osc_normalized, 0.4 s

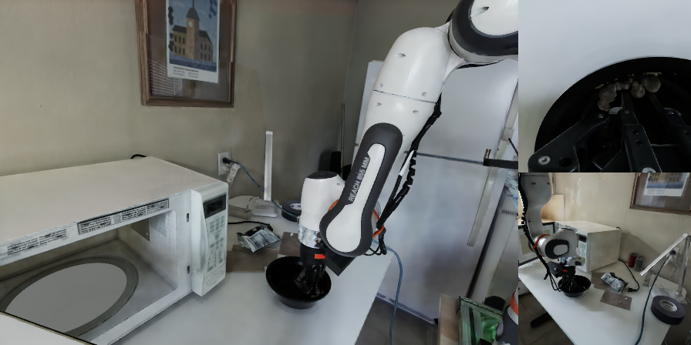R 416 5 20, -1 -5 -100, 10 99 -5, 18. Camera 197 563 522, 58 -77 -27, -79 -61 6

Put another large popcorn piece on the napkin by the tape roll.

[-0.001, -0.002, 0.002, -0.007, -0.006, -0.006, 0.77]
